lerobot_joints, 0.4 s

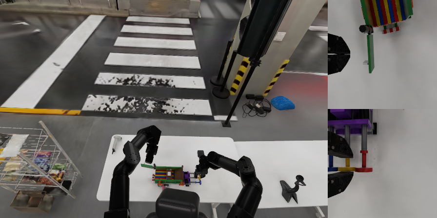R joints -82 -42 115 -78 -142 39 -43, 430 -257 69, 1 -3 -100, -3 -100 3, 26. L joints -91 7 -114 -35 -30 -68 -50, 534 138 190, 3 17 -98, 21 96 18, 0. Camera -95 78 1398, 69 -4 -72, -2 -100 3
{"right_j1.pos": -82.3, "right_j2.pos": -42.0, "right_j3.pos": 115.4, "right_j4.pos": -77.8, "right_j5.pos": -142.0, "right_j6.pos": 38.9, "right_j7.pos": -43.4, "right_grip.pos": 26, "left_j1.pos": -91.1, "left_j2.pos": 7.2, "left_j3.pos": -114.1, "left_j4.pos": -34.7, "left_j5.pos": -30.1, "left_j6.pos": -68.5, "left_j7.pos": -49.7, "left_grip.pos": 0}

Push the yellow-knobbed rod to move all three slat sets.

{"right_j1.pos": -81.5, "right_j2.pos": -39.7, "right_j3.pos": 114.6, "right_j4.pos": -78.4, "right_j5.pos": -144.7, "right_j6.pos": 37.3, "right_j7.pos": -44.9, "right_grip.pos": 24, "left_j1.pos": -91.2, "left_j2.pos": 7.2, "left_j3.pos": -114.1, "left_j4.pos": -34.8, "left_j5.pos": -30.0, "left_j6.pos": -68.4, "left_j7.pos": -49.8, "left_grip.pos": 0}
